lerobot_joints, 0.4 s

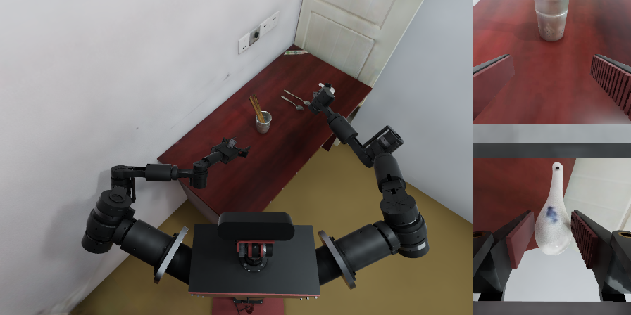R joints -37 64 62 -51 -2 61 -30, 870 -427 160, 76 -41 -51, 53 -7 84, 42. L joints 44 70 -24 -95 2 54 -74, 560 40 112, 67 -47 -58, -57 -82 1, 84. Camera -170 24 1293, 48 3 -88, 2 -100 -2
{"right_j1.pos": -36.8, "right_j2.pos": 63.9, "right_j3.pos": 62.4, "right_j4.pos": -51.2, "right_j5.pos": -2.3, "right_j6.pos": 61.3, "right_j7.pos": -29.7, "right_grip.pos": 49, "left_j1.pos": 43.6, "left_j2.pos": 69.9, "left_j3.pos": -23.8, "left_j4.pos": -95.4, "left_j5.pos": 1.7, "left_j6.pos": 54.2, "left_j7.pos": -73.9, "left_grip.pos": 98}

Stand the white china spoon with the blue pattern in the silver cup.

{"right_j1.pos": -42.9, "right_j2.pos": 54.6, "right_j3.pos": 50.5, "right_j4.pos": -68.1, "right_j5.pos": -6.1, "right_j6.pos": 60.0, "right_j7.pos": -40.2, "right_grip.pos": 45, "left_j1.pos": 43.6, "left_j2.pos": 69.9, "left_j3.pos": -23.8, "left_j4.pos": -95.4, "left_j5.pos": 1.7, "left_j6.pos": 54.2, "left_j7.pos": -73.9, "left_grip.pos": 100}
